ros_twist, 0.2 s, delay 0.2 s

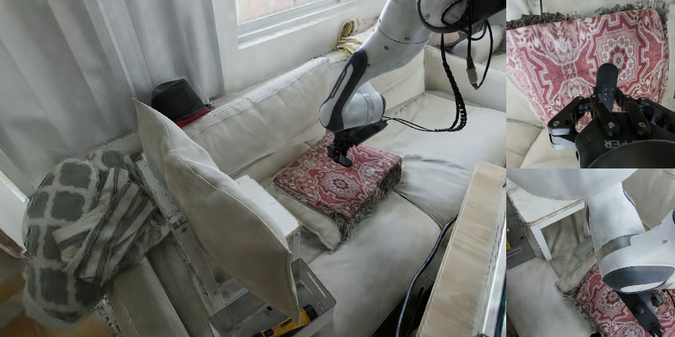R 531 -251 207, -2 -3 -100, 27 96 -3, 37. Camera 253 535 925, 49 -52 -69, -77 -64 -6

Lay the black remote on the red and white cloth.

twist: {linear: {x: -0.001, y: -0.029, z: -0.042}, angular: {x: 0.00, y: 0.00, z: 0.00}}
gripper: {position: 0.000}
